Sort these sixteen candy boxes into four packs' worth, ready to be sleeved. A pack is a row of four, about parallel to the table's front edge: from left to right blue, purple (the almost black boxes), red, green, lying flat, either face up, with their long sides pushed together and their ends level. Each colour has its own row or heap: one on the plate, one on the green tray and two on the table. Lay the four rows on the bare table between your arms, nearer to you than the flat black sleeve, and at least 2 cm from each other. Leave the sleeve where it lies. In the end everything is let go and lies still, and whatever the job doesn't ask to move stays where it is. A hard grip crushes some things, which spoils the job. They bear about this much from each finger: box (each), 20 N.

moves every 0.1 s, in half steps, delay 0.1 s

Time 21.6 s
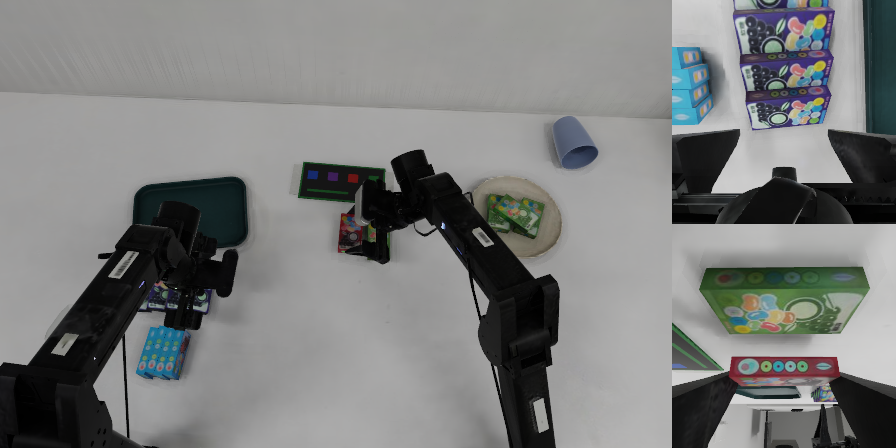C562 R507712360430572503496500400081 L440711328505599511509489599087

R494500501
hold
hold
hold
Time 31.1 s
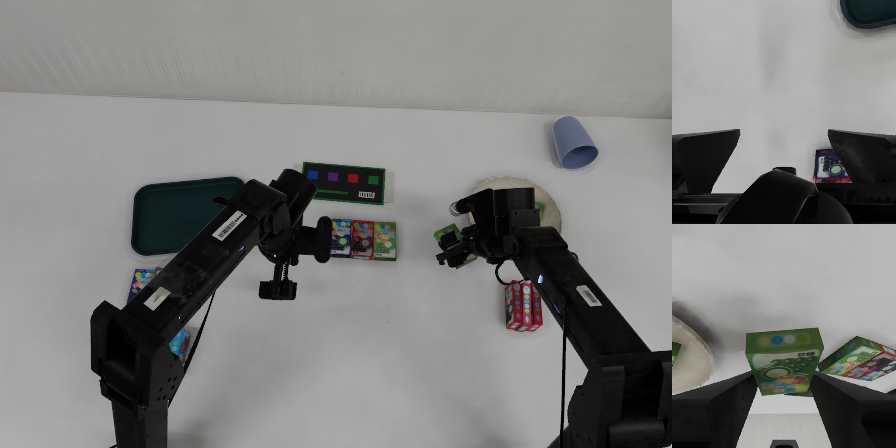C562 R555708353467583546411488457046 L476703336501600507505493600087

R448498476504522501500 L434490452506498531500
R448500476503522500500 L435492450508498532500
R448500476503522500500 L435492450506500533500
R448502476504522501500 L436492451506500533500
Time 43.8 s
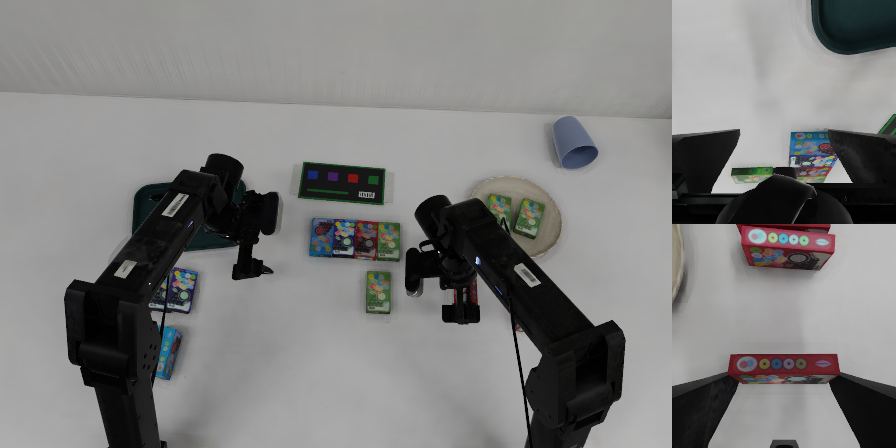C562 R557710327521598495490497401081 L468710347544590502504496600087

R416494512508498545500 L431496465507502526500
R416496512506498546500 L431498468506502525500
R415496513506498546500 L428498468504502527500
R413496512506496546500 L428500465504502527500
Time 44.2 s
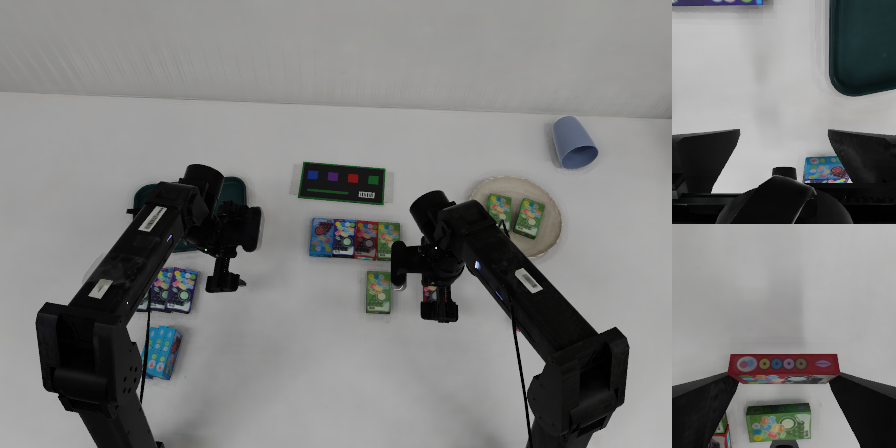C562 R543710328494600497491497400081 L456709341530595505505494600087

R413496512506496546500 L429500463504502527500
R413496512508498548500 L430502466504502527500
R415494513508498548500 L428502468507502526500
R412494514508498548500 L436502471507504526500
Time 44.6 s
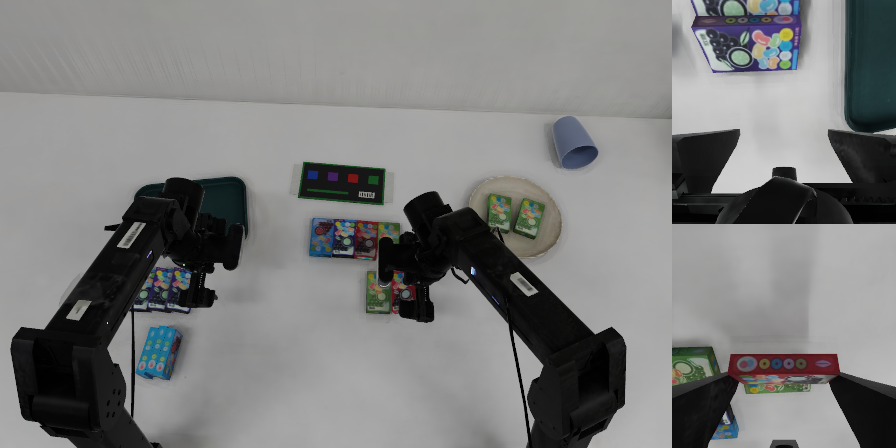C562 R528711329468595499494497400081 L443710335516599507506493600087

R415494516508498548500 L443500475506504525500
R440492513506500533500 L464500484503502518500
R449492513506500528500 L472500490503502515500
R451496509504500527500 L476500491504502514500
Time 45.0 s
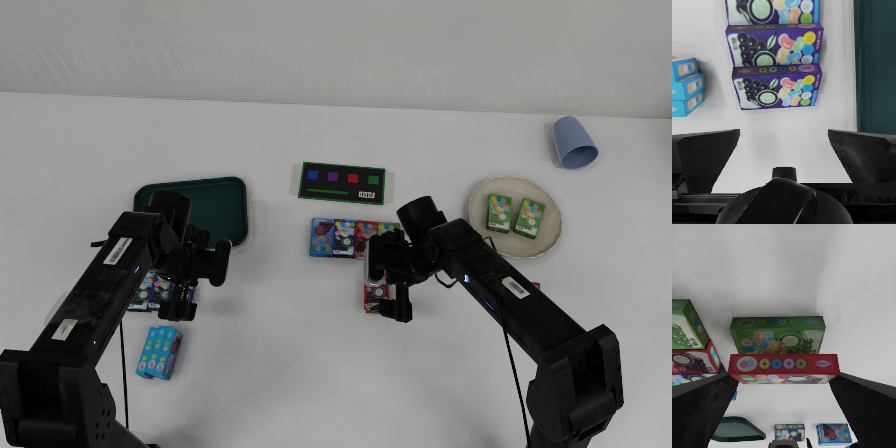C562 R517711331449586501495498400081 L436711331505600508507492599087

R450496508506498528500 L476498491505502517500
R458496510504500524500 L479498491504502514500
R464496510504500521500 L484500495503502513500
R470496509503500518500 L487498494502502510500
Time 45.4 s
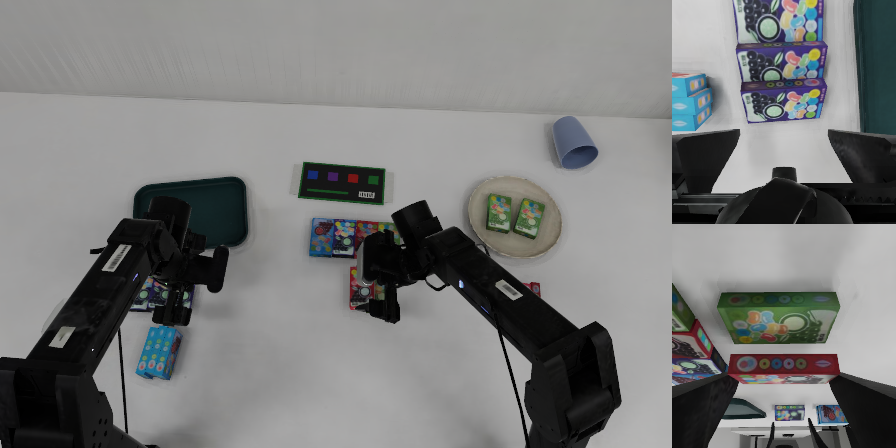C562 R511712331439579501496499400081 L433711330498600509508491599087

R474498507505498517500 L488498496502502510500
R475498506503498515500 L489498494502502510500
R475498506503498515500 L489498494502502510500
R475496506503500515500 L489498494504502508500
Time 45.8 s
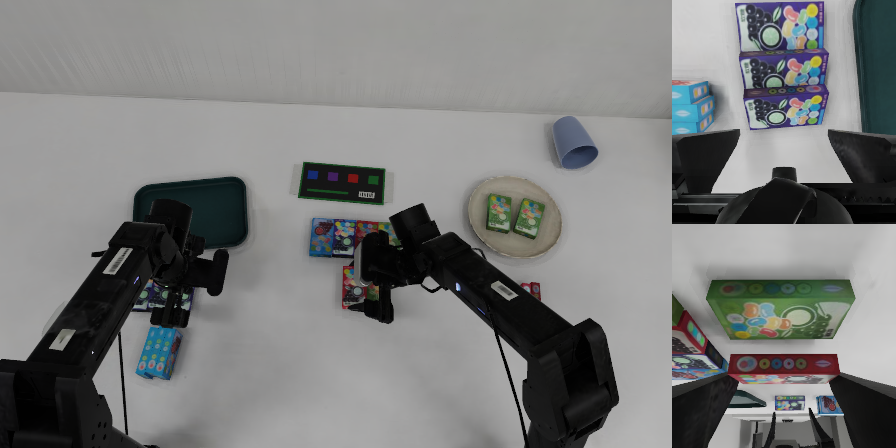C562 R508712331434575502496499400081 L432712329494599510509491599087

R479496506504500514500 L490498497502500507500
R485494506502500510500 L494496498
R491492505502498507500 L496496499
R492494504 L497496500
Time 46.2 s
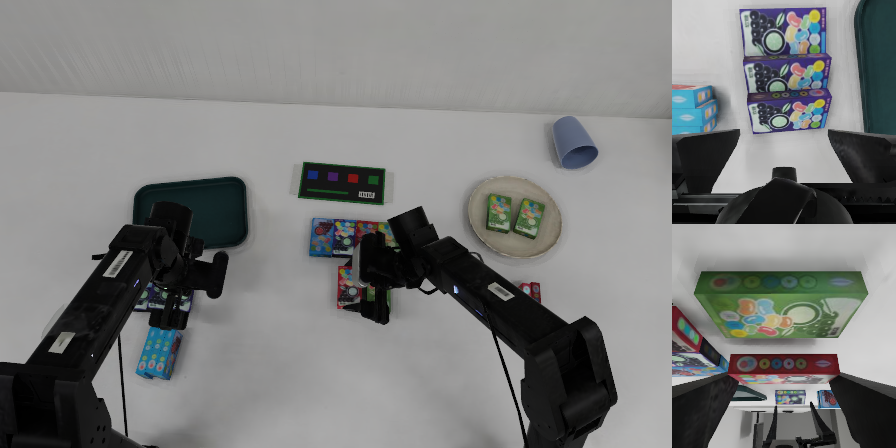C562 R506713332431572502496499400081 L431712329492599511509490599087

R492492504 L497496500
R493492505 L496496499
R493494505 L497496500
R496496505 L497496500
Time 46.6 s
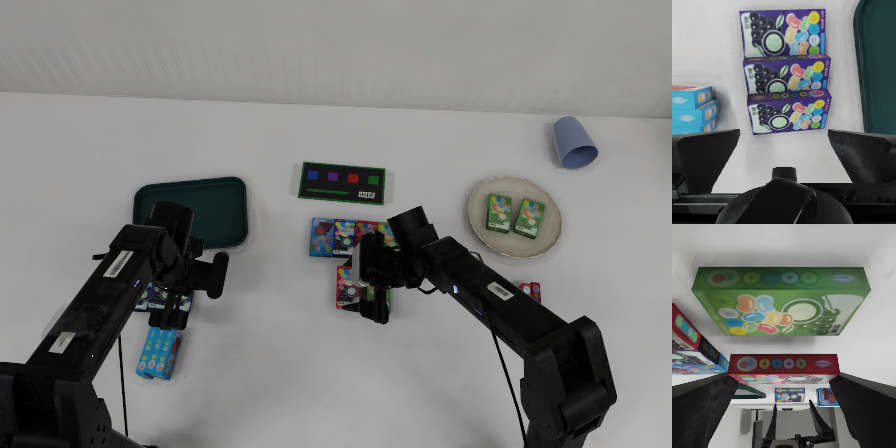C562 R505712332430571502497499400081 L431712329491599511509490599087

hold
hold
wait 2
R500510500 L495512503
R502522501 L489524507
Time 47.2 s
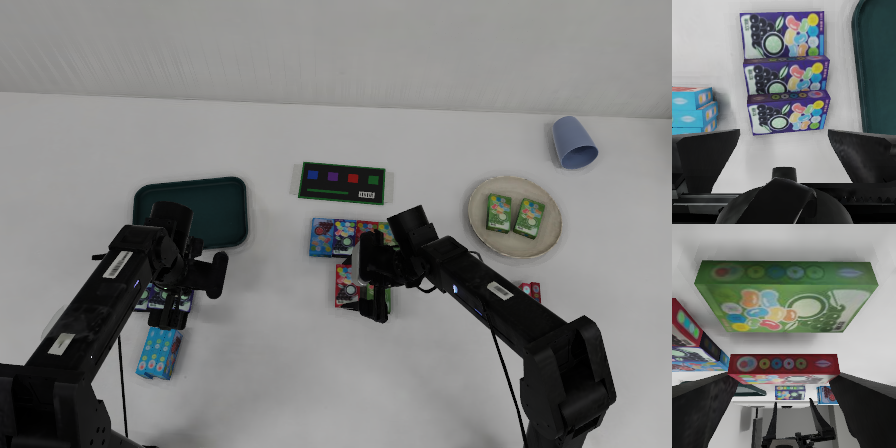C562 R505712332429571502497500400081 L430712329491599511509489599087

R506528499 L490522512
R508528499 L495514519
R513520500 L497508516497500500500
R518516499 L495510509496498499500
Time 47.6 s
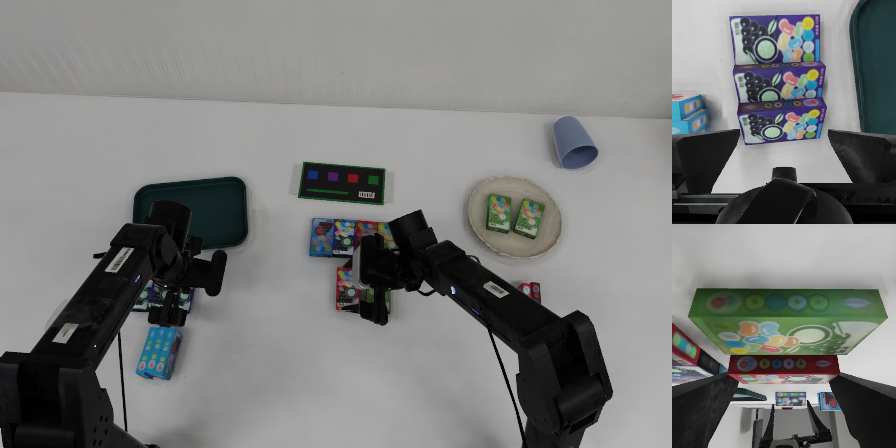C562 R506717332429571502497500400081 L429714332491599511509489599087

R524510499 L494512501490496500500
R525506497 L494514498484494500500
R520500498 L495512493483494499500
R515500497 L496510492486492499500
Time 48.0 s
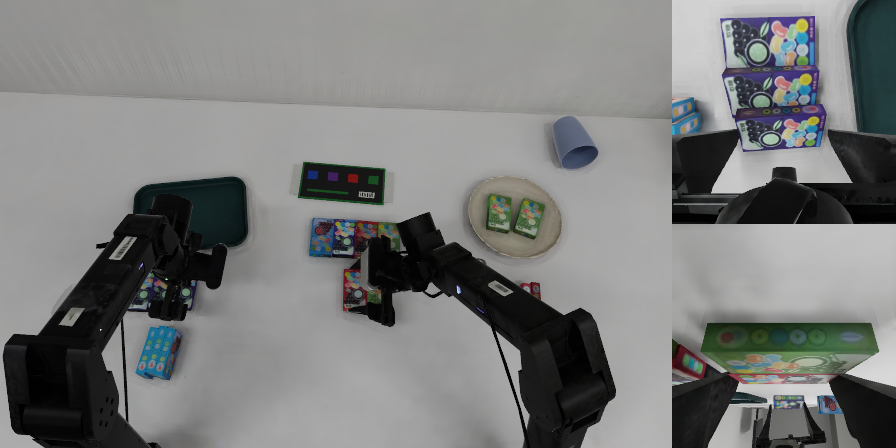C562 R510718333429570502497500400081 L428716333490599505507496600087

R511500496500502497514 L499506492490494500495
R507500495500502497508 L501506493496496499495
R505500497501502498506 L499506494496498499490
R504500498 L501506496496500499490
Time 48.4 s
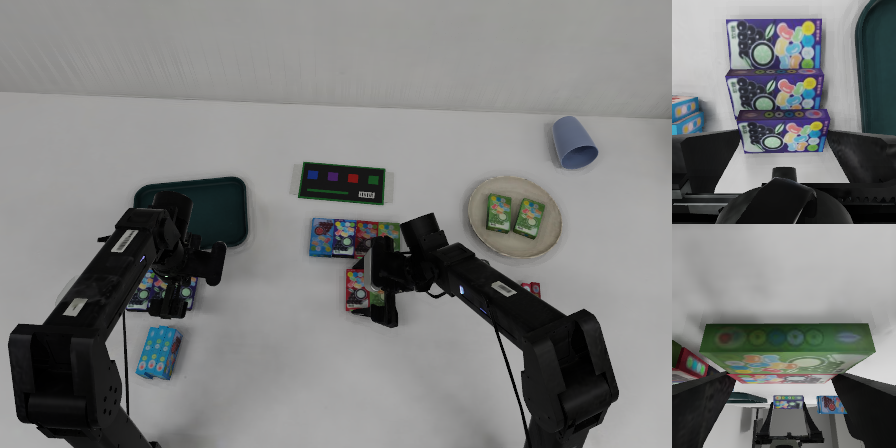C562 R510718332429570502497500400087 L428716332490599502505498600081

R504494501 L501500496496500499491
R504488501 L501494496497500500495
R504474498 L501476493498500499495
R504462498 L501460493498500499495
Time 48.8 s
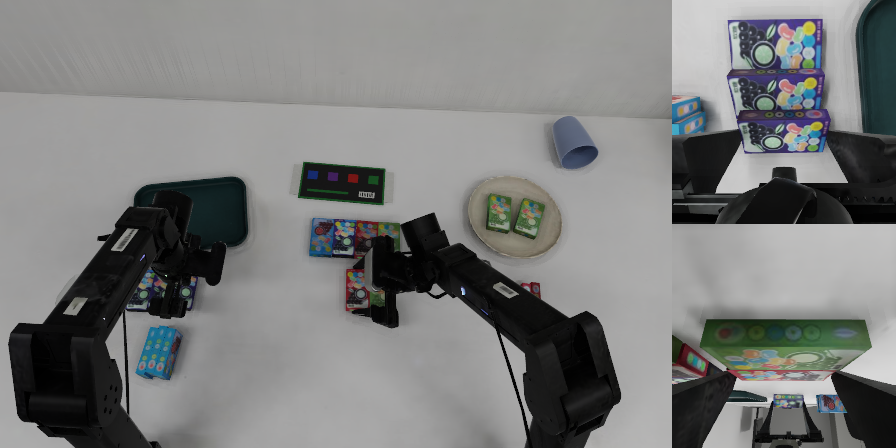C562 R510716332429570503497500400087 L428715332490599501505500600081

R527466514498512496495 L525464494498500496505
R551478529494526495495 L551476495498500493500
R568488540491538492490 L569488494497498487500
R568490540491542492490 L574492498498498486500
